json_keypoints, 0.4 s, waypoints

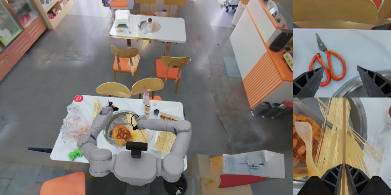R 397 26 97, 24 14 -96, 51 -86 0, 4. L 602 315 67, 66 3 -75, 4 -100 -1, 59. Camera -169 -43 1407, 57 2 -82, 7 -100 3
{"right": {"points": [368.0, 9.7, 212.5, 390.4, 36.4, 97.1, 402.7, 15.6, 97.2]}, "left": {"points": [523.4, 310.6, 157.7, 603.6, 275.0, 66.8, 600.7, 354.1, 67.7]}}

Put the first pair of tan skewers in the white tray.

{"right": {"points": [340.5, -59.1, 233.6, 373.2, -39.5, 119.4, 379.3, -58.5, 119.6]}, "left": {"points": [527.0, 229.5, 149.3, 609.8, 201.9, 61.4, 607.7, 263.2, 61.6]}}
